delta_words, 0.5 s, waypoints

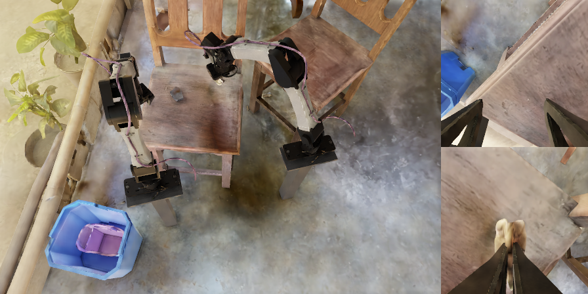R -12 1088 889, -16 94 29, 86 -1 51, 5. L -321 1090 728, 1 100 0, 78 -1 63, 65. Camera 1166, 0 89 45, 100 0 0

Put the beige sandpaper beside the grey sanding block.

R left 24 up 4 near 4 tipnear 1 ccw 11 close 3 L left 50 down 30 near 50 ccw 6 close 7
